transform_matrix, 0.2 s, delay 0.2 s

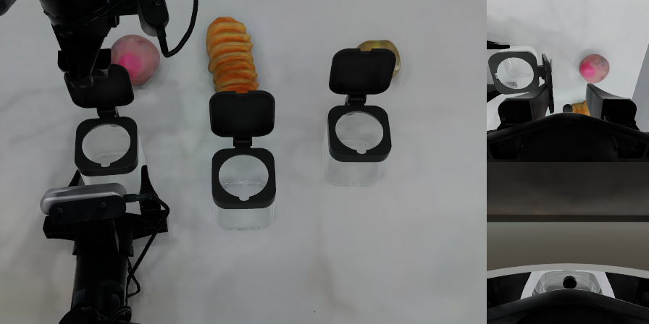R 396 172 35, 97 5 -22, -5 100 0, 75. L 493 175 168, 23 0 -97, 97 6 23, 47. Camera 3 6 749, 51 0 -86, 0 -100 0
right matrix: -0.220 -0.050 0.974 0.396 -0.012 0.999 0.049 0.172 -0.975 -0.001 -0.220 0.035; gripper: 0.075
left matrix: -0.056 0.971 0.232 0.493 0.998 0.059 -0.005 0.175 -0.018 0.232 -0.973 0.168; gripper: 0.047

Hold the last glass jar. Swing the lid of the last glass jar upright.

right matrix: -0.220 -0.050 0.974 0.396 -0.012 0.999 0.048 0.172 -0.975 -0.001 -0.220 0.035; gripper: 0.067
left matrix: -0.050 0.968 0.244 0.502 0.999 0.050 0.008 0.178 -0.005 0.244 -0.970 0.161; gripper: 0.046
